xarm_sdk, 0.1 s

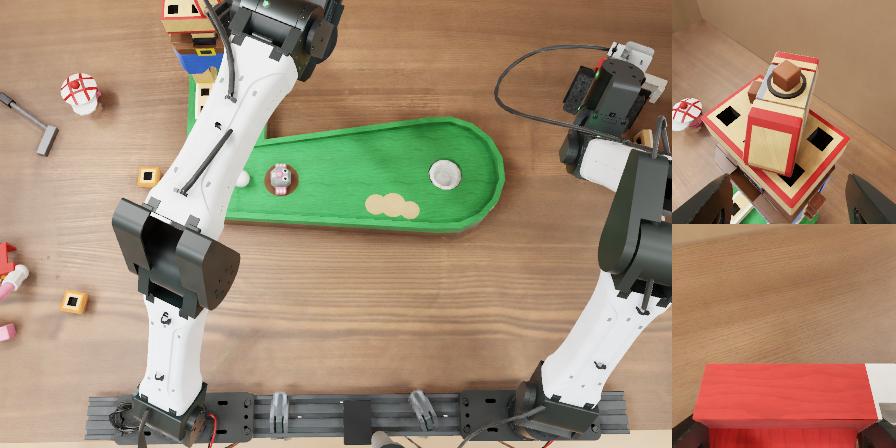R 525 -434 55, 73 -50 -48, -50 -86 12, 66. L 511 161 288, 62 61 -50, 70 -71 0, 56. Camera 32 22 907, 28 1 -96, -1 -100 -1
right.set_servo_cartesian([525.4, -433.7, 54.7, 165.5, -60.6, -17.7])
right.set_gripper_position(569)
left.set_servo_cartesian([511.2, 160.7, 287.6, -179.4, -60.0, 43.9])
left.set_gripper_position(478)

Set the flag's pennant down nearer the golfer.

right.set_servo_cartesian([492.4, -408.2, 69.0, 156.5, -54.9, -3.8])
right.set_gripper_position(457)
left.set_servo_cartesian([511.2, 160.7, 287.7, -179.7, -60.0, 44.2])
left.set_gripper_position(480)
